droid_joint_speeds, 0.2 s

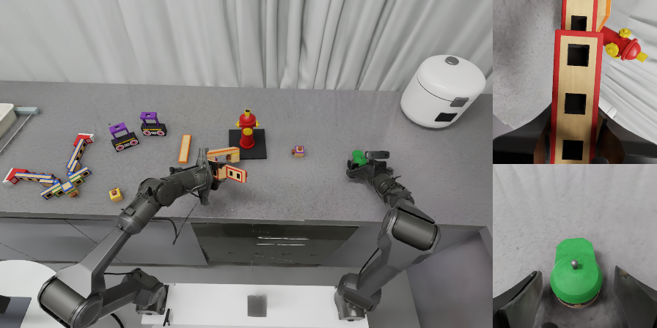R joints -28 99 -48 -73 -33 55, 435 -387 23, 85 14 -50, 13 -99 -6, 72. L joints -28 64 -56 -23 32 -90, 289 92 178, 62 -55 -55, 67 2 74, 31. Camera -145 11 870, 55 1 -83, 3 -100 0

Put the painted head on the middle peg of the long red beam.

[0.00, -0.01, 0.00, -0.02, 0.00, 0.03, 0.27, 0.00, 0.00, 0.00, 0.00, 0.00, 0.00, 1.00]
